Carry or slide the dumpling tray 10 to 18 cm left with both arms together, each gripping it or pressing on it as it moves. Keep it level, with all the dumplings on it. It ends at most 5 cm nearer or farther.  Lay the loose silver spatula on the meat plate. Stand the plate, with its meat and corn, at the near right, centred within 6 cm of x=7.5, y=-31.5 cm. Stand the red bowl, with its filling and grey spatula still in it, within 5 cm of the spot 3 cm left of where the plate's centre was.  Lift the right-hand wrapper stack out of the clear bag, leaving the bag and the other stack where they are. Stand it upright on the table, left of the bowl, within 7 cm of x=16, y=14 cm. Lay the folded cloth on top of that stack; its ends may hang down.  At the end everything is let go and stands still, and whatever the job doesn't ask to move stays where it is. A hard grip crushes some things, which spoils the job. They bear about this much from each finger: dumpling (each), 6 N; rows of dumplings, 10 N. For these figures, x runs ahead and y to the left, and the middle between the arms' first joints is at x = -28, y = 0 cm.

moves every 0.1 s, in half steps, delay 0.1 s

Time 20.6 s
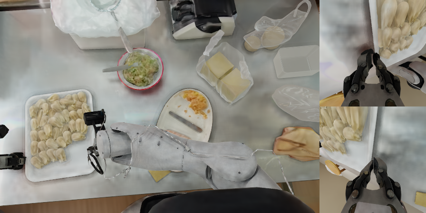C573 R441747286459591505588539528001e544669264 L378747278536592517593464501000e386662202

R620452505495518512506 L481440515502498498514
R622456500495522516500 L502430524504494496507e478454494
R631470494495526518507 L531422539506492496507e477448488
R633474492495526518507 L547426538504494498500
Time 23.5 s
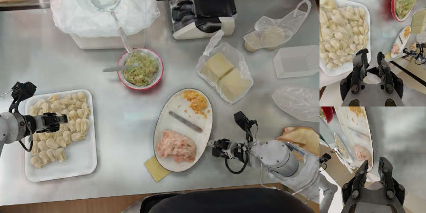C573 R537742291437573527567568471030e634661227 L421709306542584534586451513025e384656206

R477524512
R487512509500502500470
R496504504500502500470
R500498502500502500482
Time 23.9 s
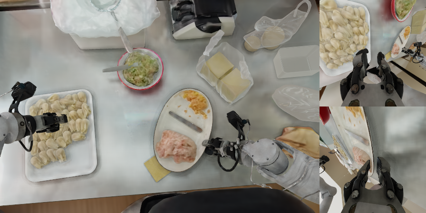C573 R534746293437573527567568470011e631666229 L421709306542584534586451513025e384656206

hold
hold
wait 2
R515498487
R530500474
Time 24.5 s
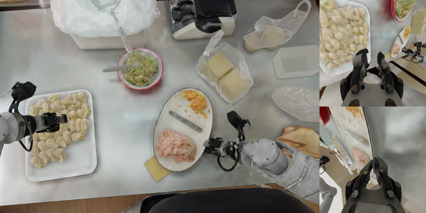C573 R534746292437573527566568470004e632665228 L421709306542584534586452513025e384656206

R549502460500504500497
R560502451
R568504449498504498497
R570504451498504498497
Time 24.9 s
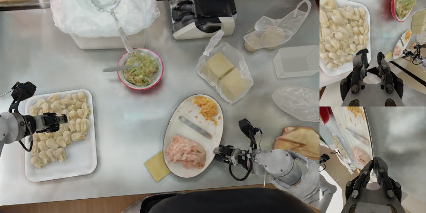C573 R544745285437572529565569469004e637656223 L421709306542584534586452513025e384656206

R574502458500506498497
R577504462500506500497
R580504472498506500497
R584504480498506498497
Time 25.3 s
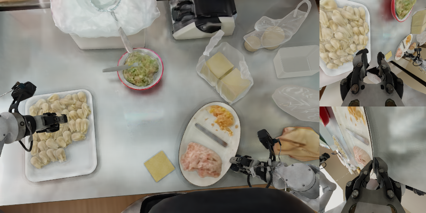C573 R560745277438572532563570466003e641643218 L421709306542584534586452513025e384656206

R587504493500506496497
R588504499498506498497
R587504513498508498497
R586504523500508498497
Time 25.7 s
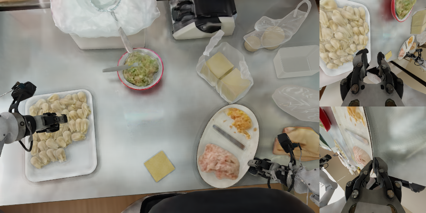C573 R574745277440572533562569463004e642636216 L421709306542584534586452513025e384656206

R566502523
R549502520500504498497
R523502512500502498525
R511500507502502498525
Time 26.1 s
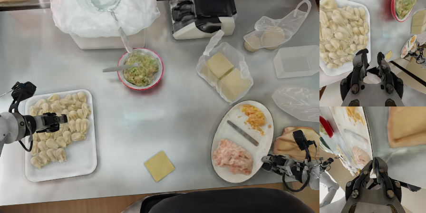C573 R585746280441573535561569461008e642634215 L421709306542584534586452513025e384656206

R504500504502500500519
hold
hold
hold
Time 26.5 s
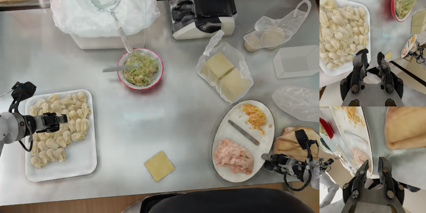C573 R586746281442573536561569461027e642633215 L421709306542584534586452513025e384656206

hold
R511486493 L508504507
R521472486 L517506513500498500500
R527456490500498498500 L540514529498486496500
R524448496500496496500 L557520541498474496500
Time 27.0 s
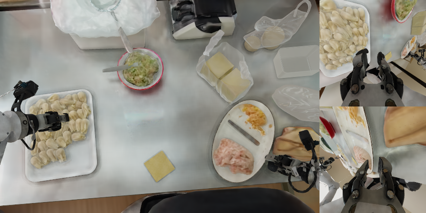C573 R589742279441573536562569461027e642630214 L423711308541584535586452516025e385658208

R518436529507480485516 L578524550498468494500
R512430557514462471516 L588526557500464494500
R505420587521452468533 L592528559501462492500
R503420594521450466524 L594528557499460492500
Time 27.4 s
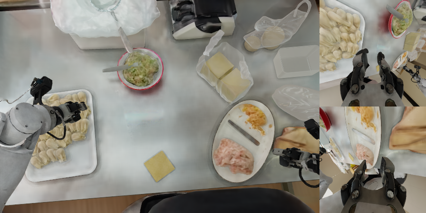C573 R592731284446579528577560478045e642624212 L436716319532584544578450538025e393669214

R502424602523450466537 L592530557499460492500
R498426602523450466525 L592532559499462492500
R498430604521450466531 L586532555497462492500
R494430608521450468519 L582532553497460492500e777602524
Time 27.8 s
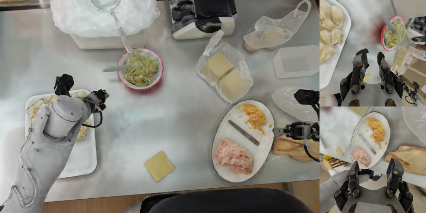C573 R594719301460589520591537517088e642633217 L451722331522582552564448557025e413683223

R492438604518460475512 L573536544493464489500e745566521
R491444596516470481500 L580548534489472489500e705532524
R493464570511484491500e469554558 L567542519491486489500e633506518
R492476550506496500500e477532540 L543522511497498492500
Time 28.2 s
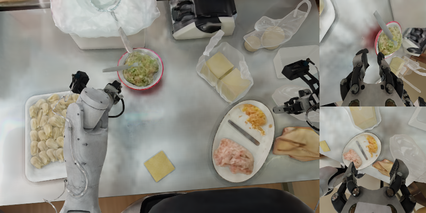C573 R594709319471594520588517544103e637649230 L462727339514583554552447568025e445694227

R496492522 L508506507
R499496508 L506502502
R500500502 L504498502
L504498502
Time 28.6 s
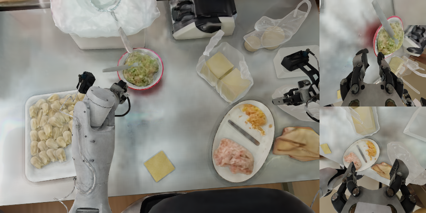C573 R593707323470593521587517545103e635653234 L464729340515583554550447568025e451694228

L504500502
L504500500
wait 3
L507514515
L512530529
L515542533
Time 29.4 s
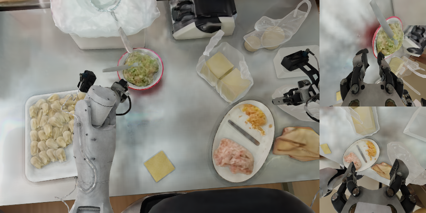C573 R593707323470593521587517545103e635653234 L465731342515583554550447568025e453693229

L513546533e534482529
L510540527e528484524
L510534521
L503520510498500498475
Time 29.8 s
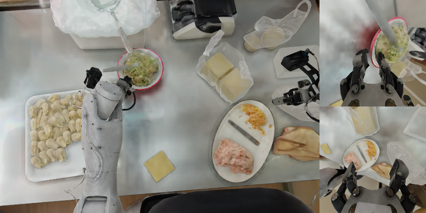C573 R593707323470593521587517545103e635653234 L467738349515583554550447568025e458690234

L502514498498500498475
L501512492496500500485
L500506496
L500506496
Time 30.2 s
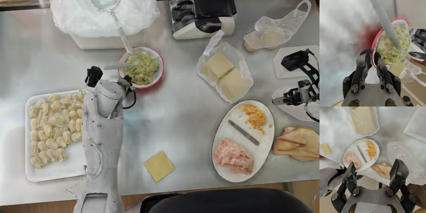C573 R593707323470593521587517545103e635653234 L468740350515583554550446568005e458689235

L500506496
L500506496
L500506496
L500506496
L500506496
L500492496
L500478496
L505470490502504500496
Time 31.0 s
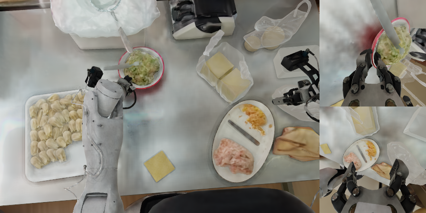C573 R593707323470593521587517545103e635653234 L468740349515584552550448569005e458689235

L511462487504506500496
L520468471504522500496
L529474462504538500496
L528482456504544500496
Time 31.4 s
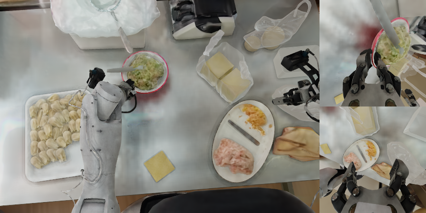C573 R593707323470593521587517545103e635653234 L472736341524584549560448561005e454692231

L530482456504544500496e473510480
L530484456504542500496e475508484
L532486454504542500496
L530488454504544500496
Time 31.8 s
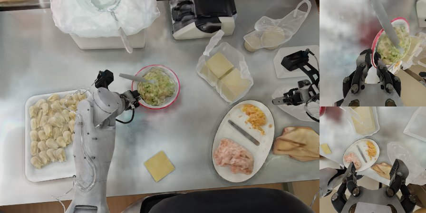C573 R593707323470593521587517545103e635653234 L478735332536584541574448542005e449693228

L532490454504544498496
L532490454504542498496
L532490454504542500496e450494502
L534492454502544500496e443488508
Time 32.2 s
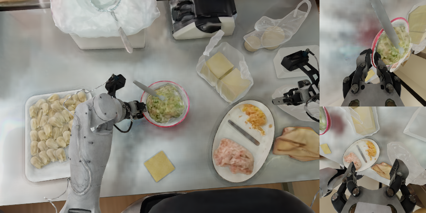C573 R593707323470593521587517545103e635653234 L485735321548583528583447518005e443694227

L530494454504546502496
L531498456504534498496
L533502456502524498496
L524508470502512498495e466494495
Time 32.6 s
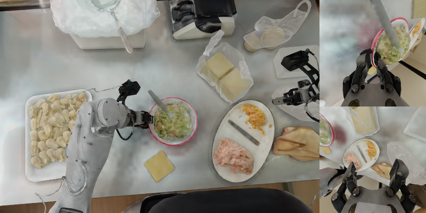C573 R593707323470593521587517545103e635653234 L492737310553584514585448493005e435693227

L515514485e460490499
L498516500
L504512504
L502508504500500500517
